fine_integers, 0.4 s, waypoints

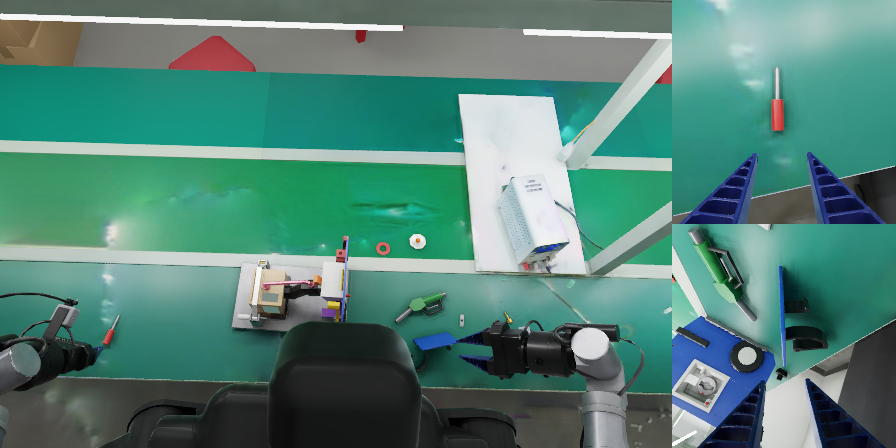R 224 -314 115, 19 70 -68, -87 -20 -45, 35. L 211 559 82, 39 -10 -92, -19 -98 3, 44. Camera 30 -11 1227, 41 0 -91, 3 -100 1
22427,-31391,11545,-19587,12924,3163,3518,21094,55869,8166,29984,-2804,6235,4354

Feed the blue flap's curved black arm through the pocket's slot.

22420,-31369,11533,-19586,12920,3158,3432,21192,56484,7769,30134,-3212,6307,4436
